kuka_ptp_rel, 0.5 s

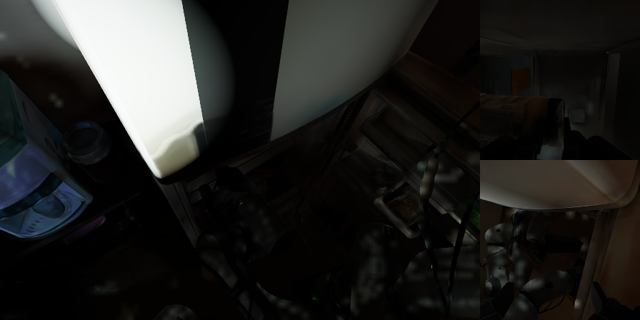R joints 58 -28 -81 -67 12 40 -38, 276 -456 499, -14 64 -75, 42 -65 -63, 89. L joints 37 -86 -102 -156 -46 179 -145, 474 6 160, 96 25 -16, 15 6 99, 27. Camera 16 62 906, 46 -16 -87, -33 -95 0

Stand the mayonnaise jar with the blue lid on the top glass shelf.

R: GRIP(89.2)
L: PTP_REL {A1 3.75, A2 1.51, A3 -0.42, A4 1.31, A5 0.23, A6 2.89, A7 0.72}
L: GRIP(0.2)
